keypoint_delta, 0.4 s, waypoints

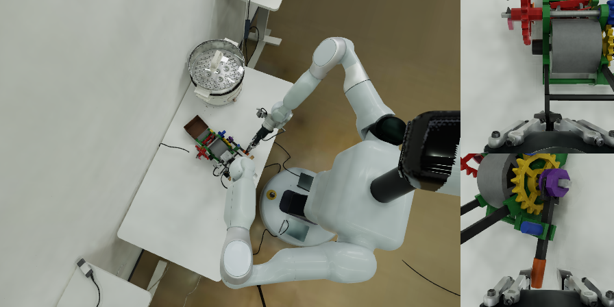R 89 1290 317, -54 67 -50, 32 72 62, 33. L -15 1198 203, -20 96 18, 72 2 69, 6. Camera 1336, 0 97 23, 100 0 0

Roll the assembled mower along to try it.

R487501512501503503498496498 L488499511496500496505501504
